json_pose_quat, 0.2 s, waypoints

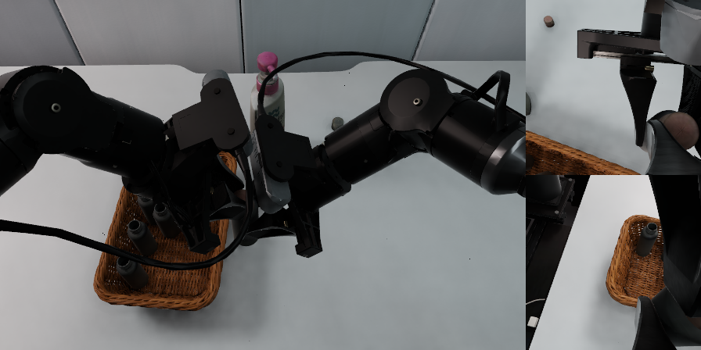R 229 25 257, -14 74 -66, 99 17 -1, 30. L 228 35 307, 17 -57 -81, -95 -30 1, 23. Camera 3 2 696, 55 1 -84, 0 -100 -1
{"right": {"position": [0.229, 0.025, 0.257], "rotation": [0.320, -0.589, -0.694, -0.262], "gripper": 0.030}, "left": {"position": [0.228, 0.035, 0.307], "rotation": [0.190, 0.766, -0.561, 0.247], "gripper": 0.023}}

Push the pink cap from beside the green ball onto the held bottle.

{"right": {"position": [0.230, 0.025, 0.260], "rotation": [0.320, -0.590, -0.691, -0.268], "gripper": 0.018}, "left": {"position": [0.228, 0.036, 0.309], "rotation": [0.186, 0.767, -0.564, 0.244], "gripper": 0.033}}
